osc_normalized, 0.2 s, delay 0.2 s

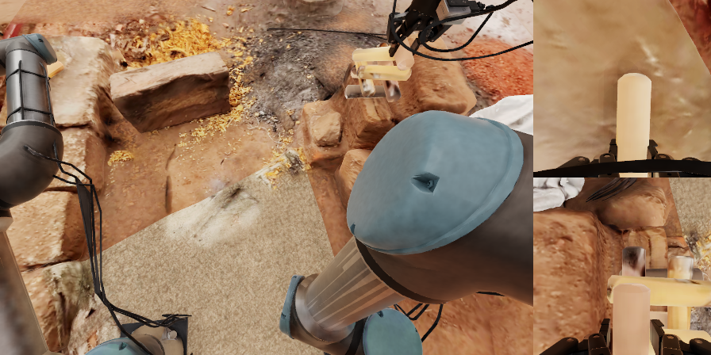R 609 -407 447, 12 -7 -99, 8 100 -6, 45. L 891 690 168, 43 -2 -90, 58 77 26, 30. Camera 83 2 841, 45 -9 -89, -10 -99 5

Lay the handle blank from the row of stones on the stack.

[-0.124, -0.037, 0.166, 0.020, 0.014, 0.000, -0.04, -0.025, -0.030, 0.119, -0.002, 0.000, -0.005, 1.00]
